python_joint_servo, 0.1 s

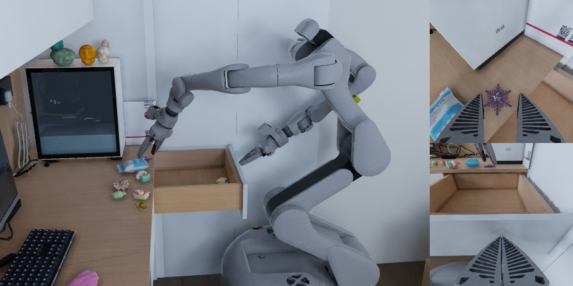R joints -132 2 3 -138 1 -1 3, 221 -243 -54, 82 0 -57, -1 -100 -1, 0. L joints -35 -5 103 -52 -105 46 22, 652 -183 34, 46 -28 -84, -68 -72 -13, 73. Camera 561 1720 768, -10 -93 -34, -99 11 0
right.servo_j([-2.304, 0.039, 0.048, -2.408, 0.014, -0.013, 0.060])
right.gripper.move(0.000)
left.servo_j([-0.618, -0.089, 1.790, -0.900, -1.835, 0.795, 0.379])
left.gripper.move(0.073)

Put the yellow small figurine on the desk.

left.servo_j([-0.692, 0.036, 1.776, -1.164, -1.865, 0.876, 0.417])
left.gripper.move(0.043)
